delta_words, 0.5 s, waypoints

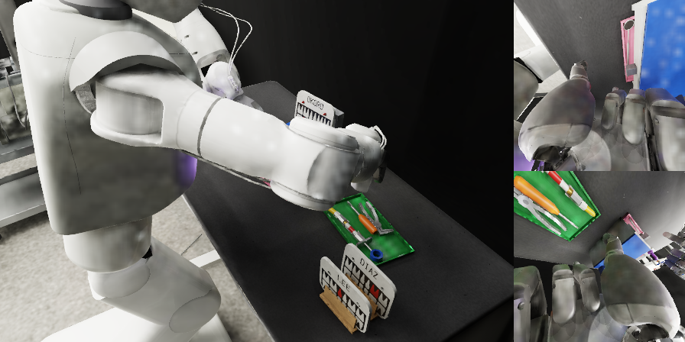R 249 691 811, -9 98 16, -87 0 -50, 78, tips -62 -48 201, -60 -141 200, -30 -74 98, -9 -79 96, 11 -86 85. L -33 703 934, 3 100 8, 91 1 -43, 78, tips -63 49 199, -61 143 199, -25 80 101, -5 81 94, 14 86 83. Camera 819, 0 63 77, 100 0 0

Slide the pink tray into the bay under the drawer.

done
